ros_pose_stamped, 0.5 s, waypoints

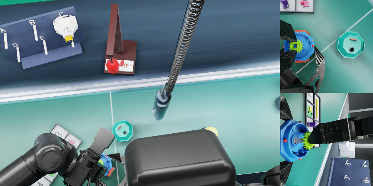R 166 187 47, 62 74 -26, 77 -64 0, 79. L 158 185 111, 11 -8 -99, -64 -77 -1, 20. Camera 69 50 1217, 29 -3 -96, -11 -99 0
right_pose: {position: {x: 0.1657, y: 0.1871, z: 0.0470}, orientation: {x: -0.719, y: -0.337, z: -0.552, w: 0.255}}
right_gripper: {position: 0.0795}
left_pose: {position: {x: 0.1577, y: 0.1848, z: 0.1107}, orientation: {x: 0.937, y: -0.342, z: 0.065, w: 0.020}}
left_gripper: {position: 0.0196}

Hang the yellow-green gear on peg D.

right_gripper: {position: 0.0665}
left_pose: {position: {x: 0.1915, y: 0.2122, z: 0.1159}, orientation: {x: 0.939, y: -0.320, z: 0.127, w: 0.010}}
left_gripper: {position: 0.0121}
